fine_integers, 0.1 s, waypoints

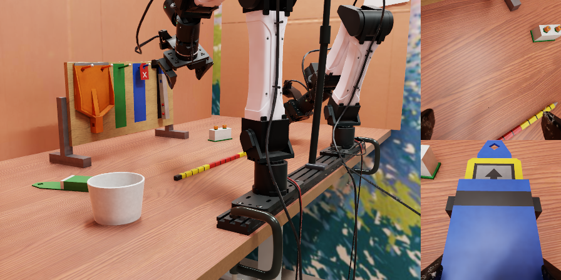R 243 -386 68, 78 -12 -61, -17 -99 -1, 59. L 358 28 223, 42 -48 -76, -47 -84 27, 78. Camera -320 965 277, 53 -83 -19, -84 -54 0
24252,-38580,6809,27552,-2402,13548,5890,35804,2827,22343,25612,-5432,7647,7789

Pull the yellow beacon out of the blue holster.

28033,-27515,10277,28814,5043,15105,1814,35772,3844,18432,27504,2217,5557,7800
